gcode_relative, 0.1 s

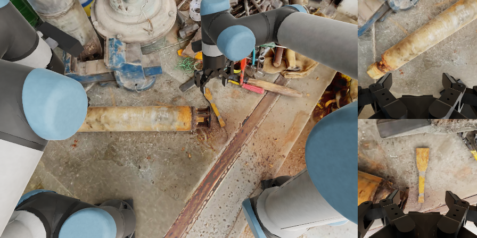R 415 -103 111, -33 -8 -94, 25 -97 0, 77. L 332 313 306, -1 2 -100, -65 -76 -1, 85. Camera 63 68 767, 35 -4 -94, -13 -99 -1

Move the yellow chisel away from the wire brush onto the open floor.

T1 G91 G1 X-1.0 Y-0.3 Z-6.0 A0.1 B0.0 C0.1 S36.8
